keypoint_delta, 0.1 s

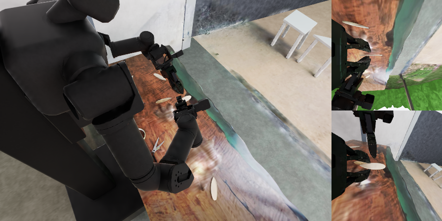R 87 856 642, 0 62 78, 37 73 -58, 26. L 86 829 687, 51 72 -47, 39 -68 -62, 27. Camera 960, 0 83 56, 100 0 0

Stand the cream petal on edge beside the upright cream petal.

R499500502504505494496490507 L502499501498503503501497498
